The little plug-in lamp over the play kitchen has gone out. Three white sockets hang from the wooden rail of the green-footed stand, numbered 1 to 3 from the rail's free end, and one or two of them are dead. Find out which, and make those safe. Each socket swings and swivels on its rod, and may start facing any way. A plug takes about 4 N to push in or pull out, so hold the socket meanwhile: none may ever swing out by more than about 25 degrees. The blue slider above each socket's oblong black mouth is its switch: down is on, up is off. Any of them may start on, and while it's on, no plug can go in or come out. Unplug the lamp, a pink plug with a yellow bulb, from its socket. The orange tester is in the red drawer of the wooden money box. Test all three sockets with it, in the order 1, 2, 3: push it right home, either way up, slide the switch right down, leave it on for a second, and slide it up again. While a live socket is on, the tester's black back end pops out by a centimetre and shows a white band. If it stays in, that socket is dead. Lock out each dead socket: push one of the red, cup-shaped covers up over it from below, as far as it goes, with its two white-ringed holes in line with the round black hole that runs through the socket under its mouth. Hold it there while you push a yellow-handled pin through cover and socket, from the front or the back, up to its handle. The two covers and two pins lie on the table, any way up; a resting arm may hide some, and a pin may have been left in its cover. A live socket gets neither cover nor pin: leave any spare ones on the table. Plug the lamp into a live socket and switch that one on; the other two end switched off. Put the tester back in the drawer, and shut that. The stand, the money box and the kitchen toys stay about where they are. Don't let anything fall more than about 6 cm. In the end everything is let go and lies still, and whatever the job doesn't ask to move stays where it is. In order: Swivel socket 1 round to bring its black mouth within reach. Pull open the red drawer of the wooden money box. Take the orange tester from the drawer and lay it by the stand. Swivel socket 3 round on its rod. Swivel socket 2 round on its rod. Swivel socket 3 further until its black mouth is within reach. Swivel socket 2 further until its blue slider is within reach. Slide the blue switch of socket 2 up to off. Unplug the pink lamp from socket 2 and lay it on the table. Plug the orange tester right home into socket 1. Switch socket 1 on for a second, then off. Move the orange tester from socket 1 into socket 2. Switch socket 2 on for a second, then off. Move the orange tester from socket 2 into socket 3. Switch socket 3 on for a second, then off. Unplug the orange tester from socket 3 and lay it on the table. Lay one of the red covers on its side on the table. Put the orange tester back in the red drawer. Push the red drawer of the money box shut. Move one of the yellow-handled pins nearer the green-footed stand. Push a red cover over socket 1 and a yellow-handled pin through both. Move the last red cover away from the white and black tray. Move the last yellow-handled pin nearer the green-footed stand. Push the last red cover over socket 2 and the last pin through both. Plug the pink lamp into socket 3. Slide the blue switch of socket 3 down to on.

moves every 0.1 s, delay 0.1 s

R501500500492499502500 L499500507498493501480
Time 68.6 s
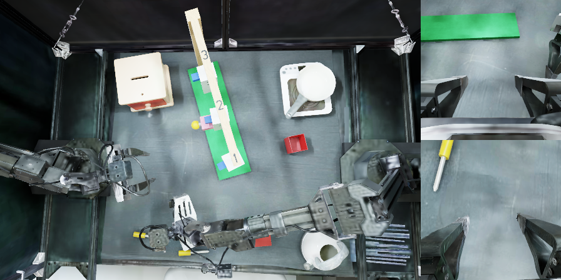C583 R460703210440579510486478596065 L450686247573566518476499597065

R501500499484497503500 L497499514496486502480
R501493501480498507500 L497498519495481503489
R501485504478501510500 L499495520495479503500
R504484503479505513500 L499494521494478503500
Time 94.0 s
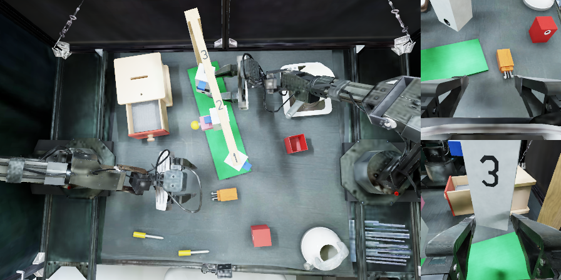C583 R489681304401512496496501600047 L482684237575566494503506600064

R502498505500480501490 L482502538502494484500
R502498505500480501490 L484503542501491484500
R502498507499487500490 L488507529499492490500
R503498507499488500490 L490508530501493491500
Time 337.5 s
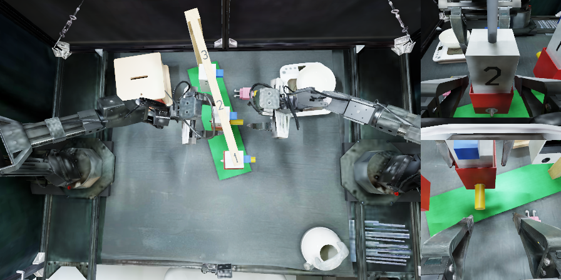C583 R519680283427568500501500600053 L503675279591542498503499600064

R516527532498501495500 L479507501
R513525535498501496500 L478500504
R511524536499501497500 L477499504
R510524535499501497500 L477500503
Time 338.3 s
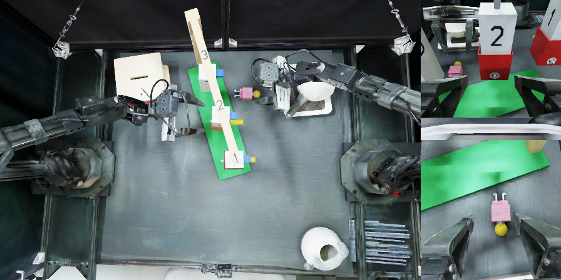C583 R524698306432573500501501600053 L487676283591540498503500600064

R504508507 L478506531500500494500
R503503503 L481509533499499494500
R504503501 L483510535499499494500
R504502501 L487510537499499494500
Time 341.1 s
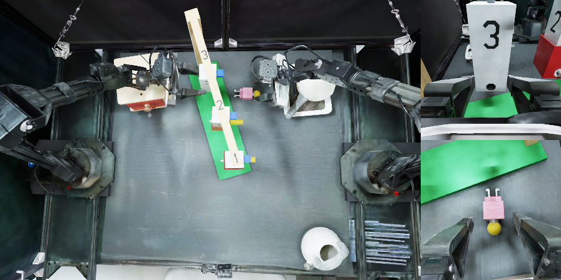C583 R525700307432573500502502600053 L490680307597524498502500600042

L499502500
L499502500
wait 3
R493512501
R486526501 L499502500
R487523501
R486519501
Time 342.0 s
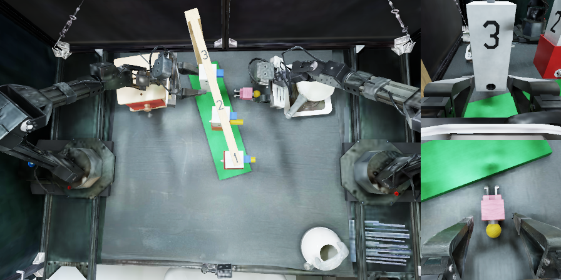C583 R523707307433574500503502600053 L490680308597523498502500600042

R487521502
R490514502
R493505501
R495499502501500501473
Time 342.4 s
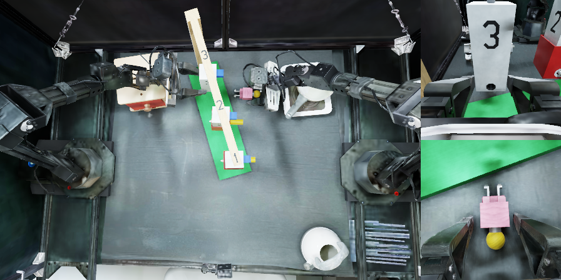C583 R521713307433574500503502600053 L490680308597523498502500600042

R496497502501499501473
R496498501501499500483
R497498501500499500491
R497498501500499500491
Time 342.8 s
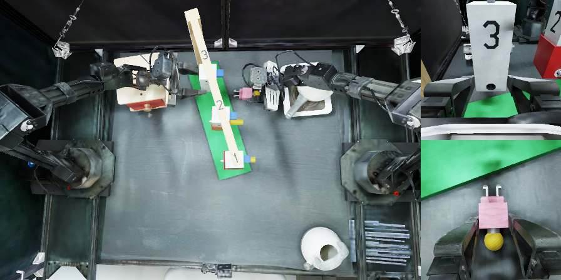C583 R520713308433574500502502600036 L490680307597523498502500600042

R498498501500500501491
R499492500
R500487500
R498469499
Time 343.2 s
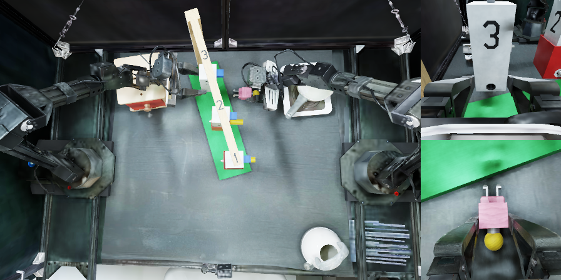C583 R520712308433574500503503600036 L490680307597523498502500600042

R495451499
R492442498
R490440496503498501490
R489441496503498500490
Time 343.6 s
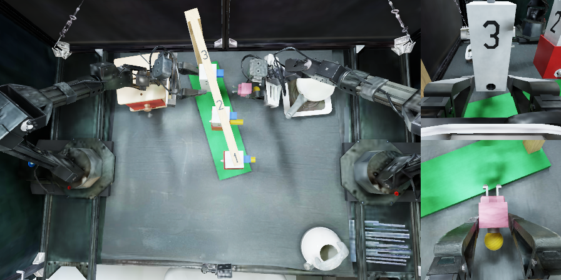C583 R518696307433574499503504600036 L490680307597523498502500600042

R488441496503498500490
R479449497503499501490
R470457498
R478473499
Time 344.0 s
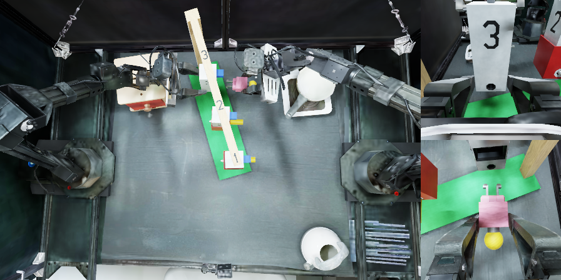C583 R511679305433574499503503600036 L490680307597523498502500600042

R489488500
R498497503
R499498504
R500498504
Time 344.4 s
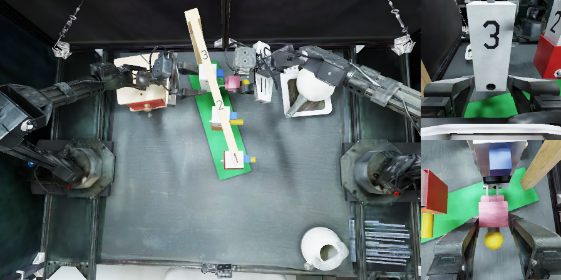C583 R508676304433574499501502600036 L490680307597523498502500600042

R500498504
R500499503
R500499503
R500499503
R501499502
hold
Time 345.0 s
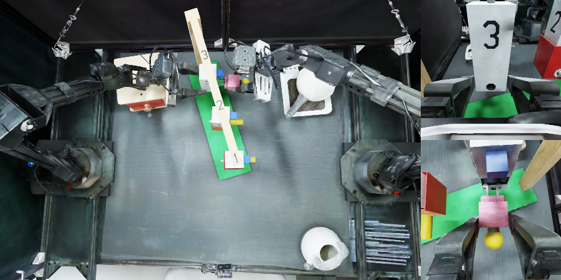C583 R508676305432574500502502600036 L490680307597523498502500600042

hold
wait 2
R498501502501498499490
R497502504502497498490
R498503503501497498490
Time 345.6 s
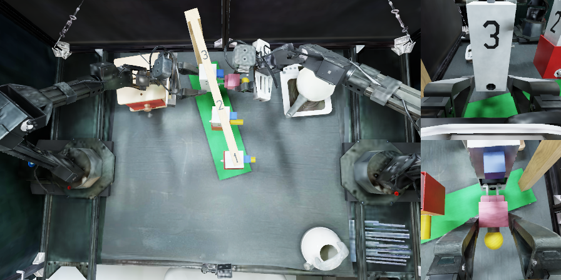C583 R508676306433574500501501600036 L490680307597523498502500600042

hold
R494501500
R489501500
R489500499
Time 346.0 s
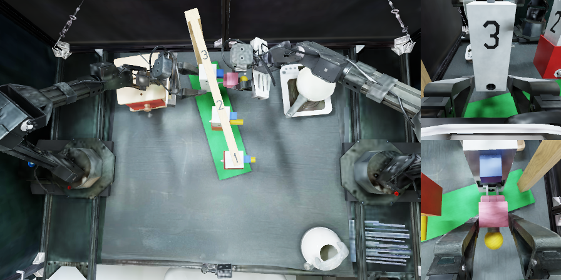C583 R507676307434575500500500600036 L490680307597523498502500600042

R489500496
R489500497
R489500497
R492500497
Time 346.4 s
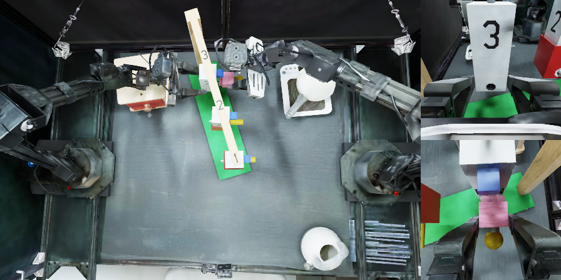C583 R504677308434575500500500600036 L490680308597523498502498600042

R490501495 L502500497
R488500495 L502500496
R487499494 L503500496
R488497493 L503500496
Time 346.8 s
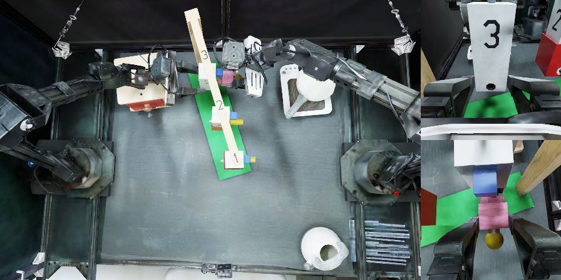C583 R503678308435576500500501600036 L489680309597523499502497600042

R490496492 L503500496
R490495492 L503501495497500500490
R490495492 L503501495497500500490
R490495492 L504500495
R490495493 L504500496
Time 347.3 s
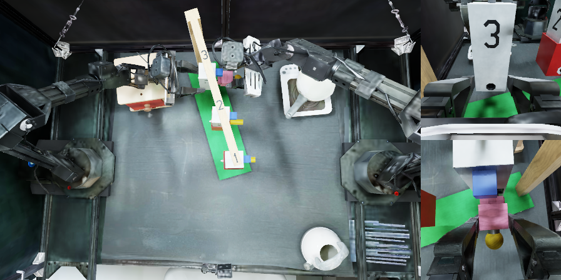C583 R502677308435576500500500600036 L489680309597523499502497600042

R493498494 L503500496
R494497494 L503500495
R494496494 L503500495
R494496494 L503501495
R494496494 L504500495
R494496494 L504500495
R494496494 L504500495
R494496494 L504500495
R494496494 L504500495
R494496494 L503500496
R494496494 L504500495
R499495494 L504500495
R503494494 L504500495
R505494494 L504500495
R505493494 L503500496
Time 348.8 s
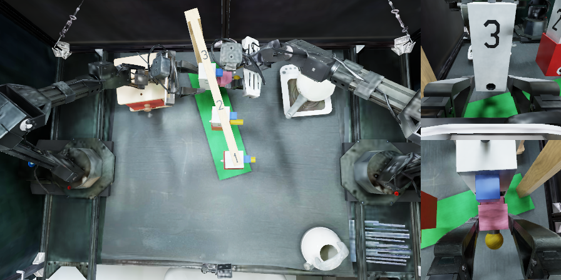C583 R502678308434576500500500600036 L490680309597523499502498600042

R505492495 L503500496
R501492496 L502501497
R497492496 L502500497
R498493497
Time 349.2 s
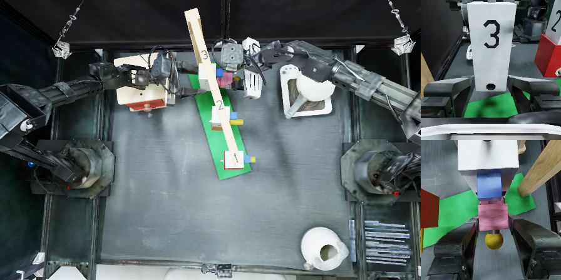C583 R503678307434575499500501600036 L490680308597523498502499600042

R495492498
R492492497
R493493498
R495493498
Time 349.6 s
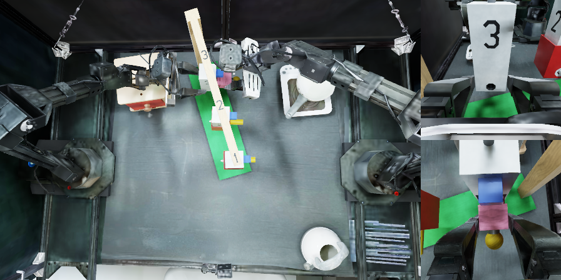C583 R502677307435576499499500600036 L490680308597523498502499600042

R496493498
R496494498
R495494497
R495494497
R496494497
R496494497
R496494497
R496494497
R496494497
R496494497
R496494497
R496494497
R486493490501498502490 L504499494500502500490
R479491483501497503490 L507498489500503499490
R477491481501496503490 L509498487499504499490
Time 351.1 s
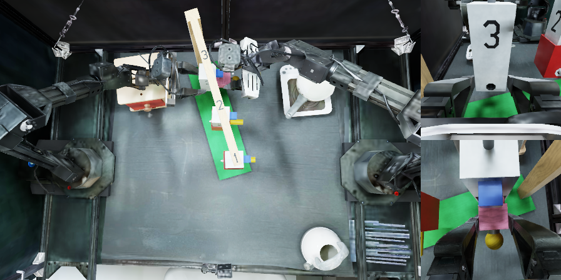C583 R501676307435576500500500600036 L490680308597523499502499600042

R479494480501496503490 L510497486499504499490
R483496482501496502490 L509497488500504499490
R483496482501496502490 L509497488500504499490
R483496482501496502490 L510496487500504499490
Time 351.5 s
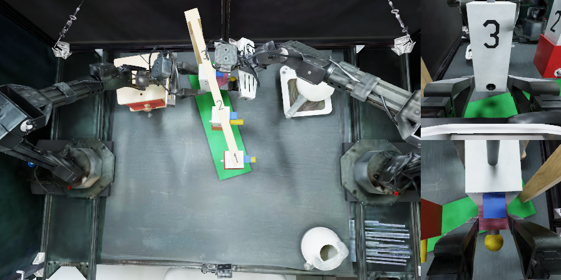C583 R499676306434575500500500600036 L490680308597523498502499600042

R488497486500497502490 L508497490500503499490
R491498489500497502490 L506498493
R493498491500497501490 L505498494500502500490
R496499493 L505499495
R497499495500498501490 L504499496500501500490
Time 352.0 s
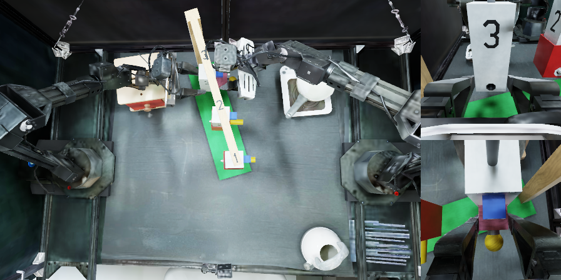C583 R499676306434575500500500600036 L490680308597523498502499600042

R500501497 L503499498
R502501498500499500490 L502500500
R503501500 L502500500500500500490
R503502500
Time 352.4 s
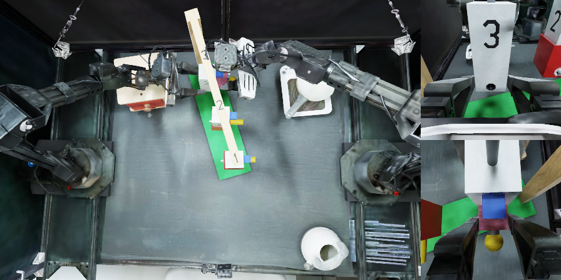C583 R499676306434575499499500600036 L490680308597524498502499600042

R503501500
R503502500
R503501500
R503501500
R503501500
R503501500
R503502500
R503502500
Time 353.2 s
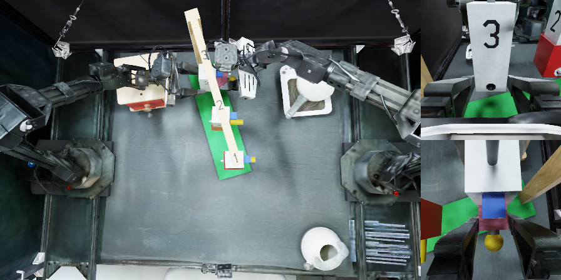C583 R499676306434575499499500600036 L490680308597524498502499600042

R502501500
R503501500
R502501500
R502501500
R502501501
R502501501
hold
R501500500500500499514
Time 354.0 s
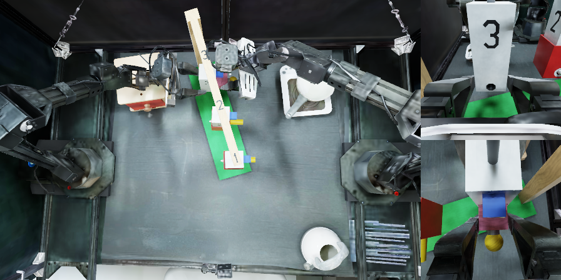C583 R499676306434575499499500600036 L490680307597523498502500600042

R500500500500501500512
R501501501500501500508
hold
R500502501
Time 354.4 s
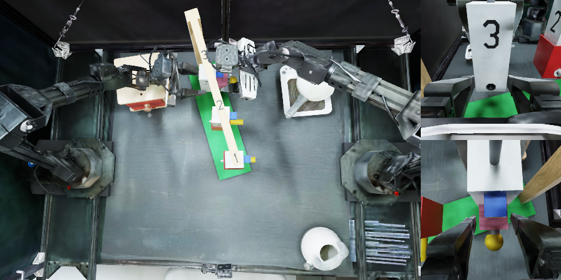C583 R499676306434575499498499600046 L490680307597523498502500600042

R501502501
R499486501
R497470501499500501500
R495455501499500502500
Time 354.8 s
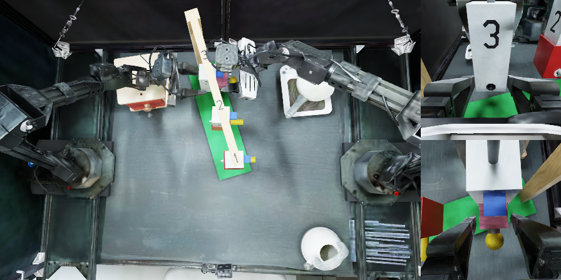C583 R499674306434576499499501600046 L490680307597523498502500600042

R494448502
R495464502
R497480503
R498491502501499501464
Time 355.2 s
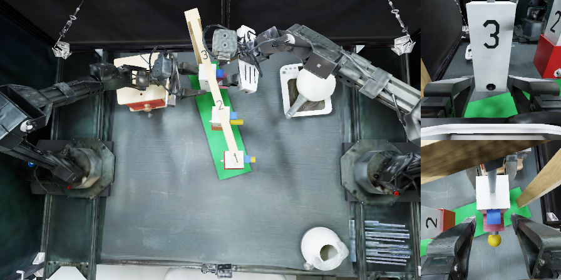C583 R498662306434575498500502600046 L490680307597523498502500600042

R498494502501500501464
R498494502501500501476
R499497501500500501493
R499496500500500501493
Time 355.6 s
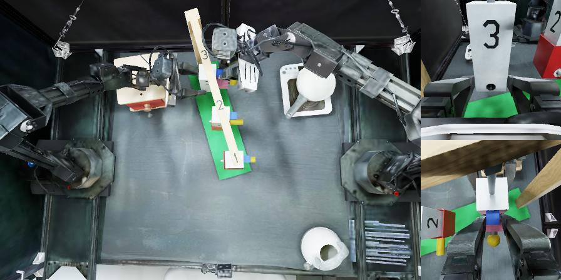C583 R498661306434575498499502600018 L490680307597523498502500600042

R499497501500500501492
R499506501
R499513501
R498517500
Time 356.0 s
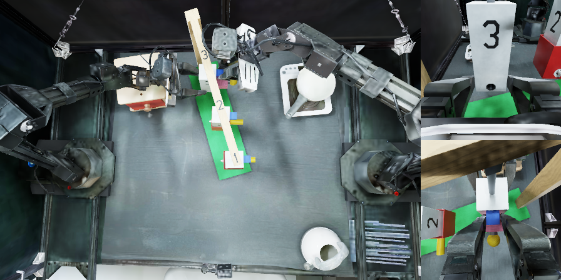C583 R498661306433574498499502600018 L490680307597523498502500600042

R499516501
R499518500
R499519500
R499520500
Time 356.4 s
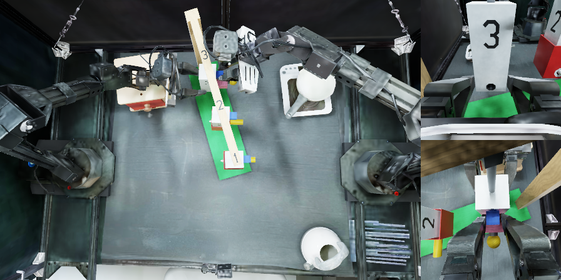C583 R498664306432573498499501600018 L490680308597524498502500600042

R499520500
R500520499
R500520500
R500520499
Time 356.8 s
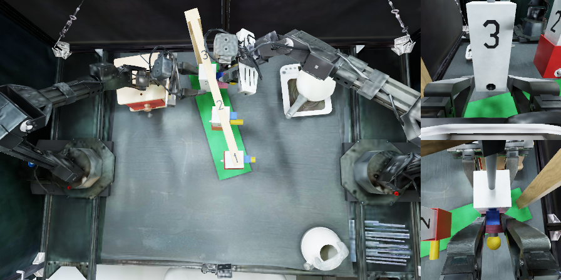C583 R498666306432573499499501600018 L490680308597524498502499600042

R500519499
R501518499
R501519499498500497490
R501519499498500497490
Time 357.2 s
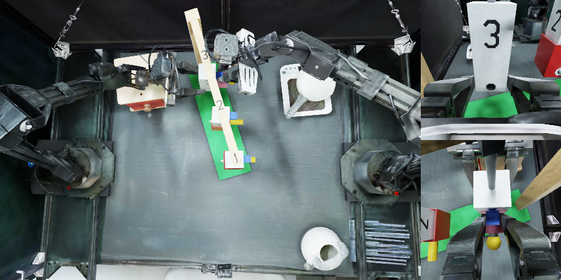C583 R497666307431572499499500600018 L490680308597524499502499600042

R501518499498500497490
R501518499498500497490 L502499499
R501518499498500497490
R501518499498500497490 L502499499
R501518499498500497490 L502500499
R501518499498500497490 L502500499
R501518499498500497490 L502499499
R501518499498500497490 L502499499
R501519499498500497490
R501518499498500497490 L502499499
R501518499498500497490 L502499499
R501509499498500497514 L502499499
R500500500498500497500 L502500499
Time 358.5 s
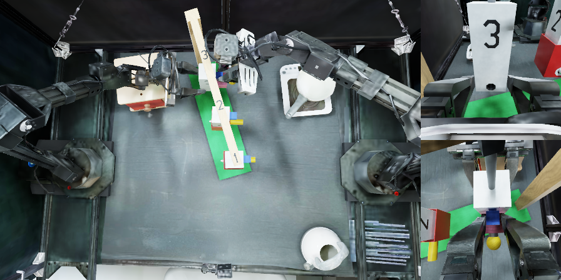C583 R497666307431573499499501600021 L490680308597524499502499600042

R500501500499500498519
R501504499499500498511
R502507499499500498506
R501507499
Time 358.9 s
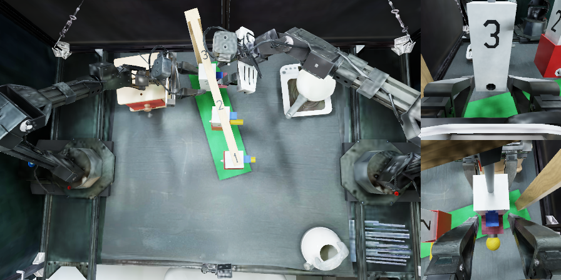C583 R497665307432573498499501600040 L490680308597524499502499600042

R501507499
R501507499
R515502499 L501500499500500500523
R529496499 L501500499500500500523
R536491500 L502496499500501499516
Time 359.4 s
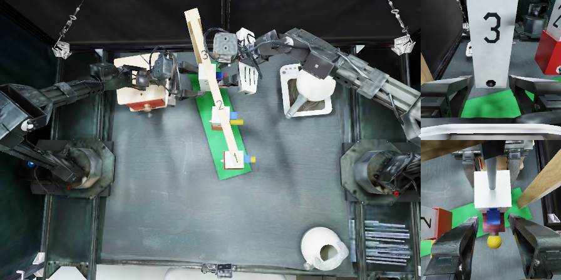C583 R500665306433574497498502600040 L490682308597526499501500600062

R539484503 L502493499
R540484501 L502493500
R537485500 L502493501
R538485500 L491492502
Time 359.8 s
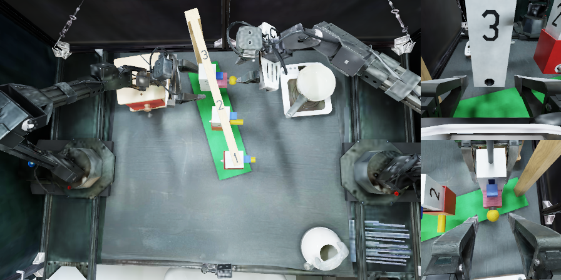C583 R512659306432574498499502600040 L490682307597525498502501600064

R539485499 L480492502
R537486500 L474493503
R523493500 L468491504
R511500500 L468488502
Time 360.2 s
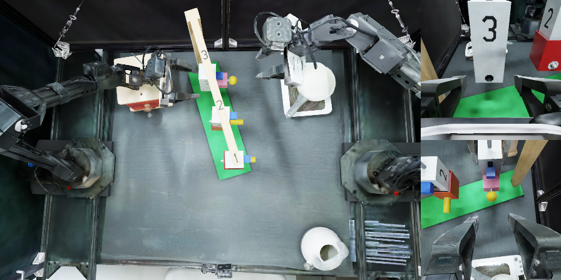C583 R523653307432573498499501600040 L484680307597524497503500600064

R504504498 L471487501
R503504498 L476488500
R503504497 L481489500
R503505499 L485491500
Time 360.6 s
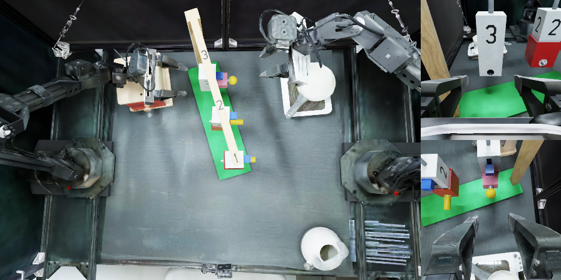C583 R524653307432573498499502600040 L476675308597524497503500600064

R502503499 L487493500
R501502500 L489494500
L490495501
L490495501
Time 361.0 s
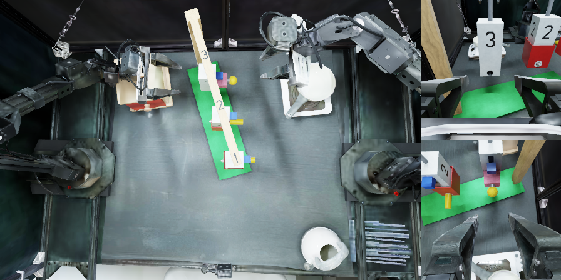C583 R524653306432574497499502600040 L472672308597524497503499600064

L490496501
L490496501
L493499501
L495500501
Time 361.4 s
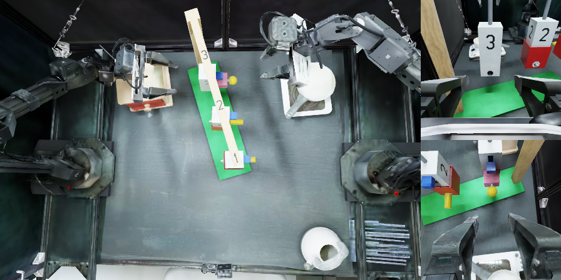C583 R524653306432574498499502600040 L470670308597524497503499600064

L496502500
L497501501
L497501501
L497502501
L497501501
L498501501
